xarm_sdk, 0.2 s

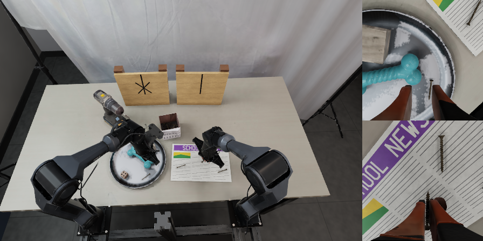R 221 -166 57, 3 3 -100, -76 -65 -4, 5. L 219 79 118, 2 -11 -99, -76 -65 6, 21. Camera -130 -45 942, 53 -2 -85, -4 -100 0
right.set_servo_cartesian([220.5, -165.7, 57.1, -177.7, 0.0, -49.5])
right.set_gripper_position(41)
left.set_servo_cartesian([218.5, 79.2, 117.8, 176.7, -5.3, -49.0])
left.set_gripper_position(181)

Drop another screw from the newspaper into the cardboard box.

right.set_servo_cartesian([273.2, -125.4, 122.3, -169.8, -2.1, -25.7])
right.set_gripper_position(0)
left.set_servo_cartesian([173.9, 101.0, 58.0, 179.8, 0.3, -53.3])
left.set_gripper_position(188)
